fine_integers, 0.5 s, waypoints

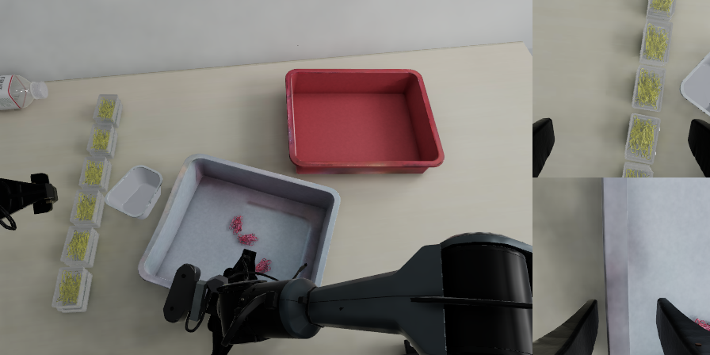R 147 36 43, 27 13 -95, 90 -38 21, 45. L 302 341 181, 45 3 -89, 7 -100 1, 99. Camera -3 -4 721, 49 -6 -87, -11 -99 1
14725,3614,4296,25347,17177,4755,4484,30214,34122,18143,-30414,-1085,-7317,9916

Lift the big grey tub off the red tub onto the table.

13181,1147,10610,25515,16798,4735,4517,30221,34122,18147,-30412,-1088,-7328,9951
